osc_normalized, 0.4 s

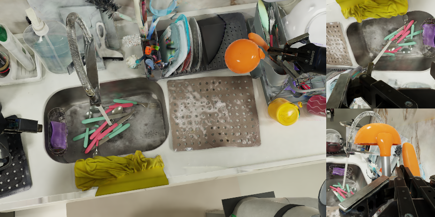R 445 -356 404, 41 91 -9, 89 -37 27, 9. L 338 350 349, 9 -37 -92, 19 92 -35, 88. Camera 68 14 1203, 31 -5 -95, -15 -99 0

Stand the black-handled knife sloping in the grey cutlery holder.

[-0.001, -0.001, 0.004, -0.002, -0.003, 0.003, 0.99, 0.000, 0.000, 0.000, 0.000, 0.000, 0.000, -1.00]
